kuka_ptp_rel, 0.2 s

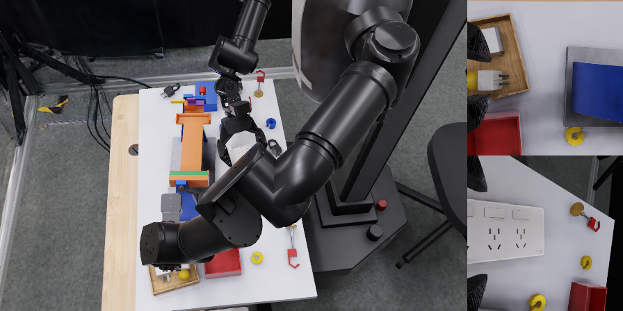R joints -24 -36 74 -97 -2 14 39, 204 54 60, -18 68 -71, 97 25 0, 92. L joints 89 133 34 -74 40 -4 -33, 418 331 87, -2 -26 -97, -100 7 0, 37. Camera 312 724 1192, -5 -53 -85, -99 10 0

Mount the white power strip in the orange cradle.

R: PTP_REL {A1 0.15, A2 1.11, A3 0.31, A4 2.68, A5 0.35, A6 -1.70, A7 -0.32}
R: GRIP(92.4)
L: PTP_REL {A1 0.01, A2 -0.02, A3 0.01, A4 -0.01, A5 0.00, A6 -0.02, A7 0.05}
L: GRIP(37.9)
